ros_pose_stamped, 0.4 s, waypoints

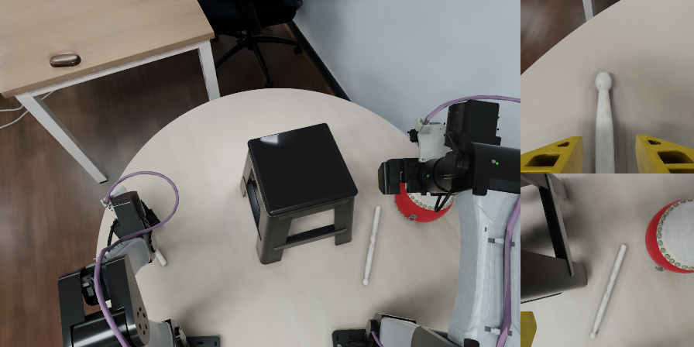R 277 -280 302, 44 -1 -90, -1 -100 0, 94. L 337 371 47, 60 42 -68, 59 -81 2, 30. Camera -34 17 889, 50 0 -87, -4 -100 -2
right_pose: {position: {x: 0.2773, y: -0.2801, z: 0.3020}, orientation: {x: 0.974, y: -0.005, z: 0.226, w: 0.003}}
right_gripper: {position: 0.0944}
left_pose: {position: {x: 0.3368, y: 0.3714, z: 0.0472}, orientation: {x: -0.869, y: -0.289, z: -0.385, w: 0.116}}
left_gripper: {position: 0.0302}

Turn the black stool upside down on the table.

left_pose: {position: {x: 0.3406, y: 0.2949, z: 0.0856}, orientation: {x: -0.888, y: -0.254, z: -0.366, w: -0.113}}
left_gripper: {position: 0.0489}
